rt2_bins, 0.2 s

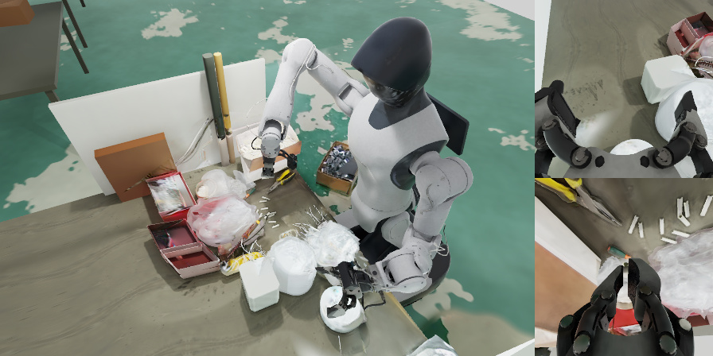R 373 -255 147, 6 -4 -100, 43 90 -1, 5. L 457 347 294, 92 -25 -30, -26 -97 0, 121. Camera 718 625 1186, -24 -62 -74, -93 38 -2

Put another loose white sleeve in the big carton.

0 120 111 167 128 127 137 255 128 128 128 128 128 128 0
